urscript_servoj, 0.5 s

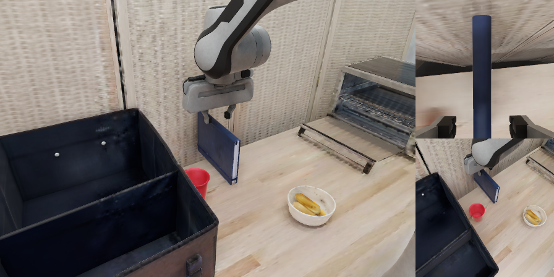R joints 6 20 0 -122 0 142 56, 570 57 165, 0 0 -100, -9 -100 0, 49. Camera -78 520 556, 72 -48 -50, -55 -84 2
servoj([0.1005, 0.3451, -0.0015, -2.1353, -0.0003, 2.4771, 0.9718])
rq_move(95)

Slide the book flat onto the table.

servoj([0.1007, 0.3984, -0.0013, -2.1249, 0.0000, 2.5196, 0.9715])
rq_move(93)
